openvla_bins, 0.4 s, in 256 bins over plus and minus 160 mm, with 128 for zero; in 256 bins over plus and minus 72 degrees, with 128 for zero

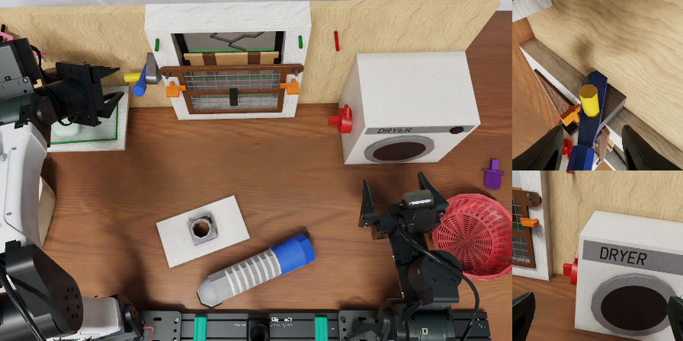R 239 22 755, -11 -92 39, 99 -14 -6, 91. L -253 -158 775, 45 -41 80, -2 -90 -44, 42. Camera 914, 0 -33 -94

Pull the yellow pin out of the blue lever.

128 128 128 128 128 128 255 128 128 129 128 128 128 116
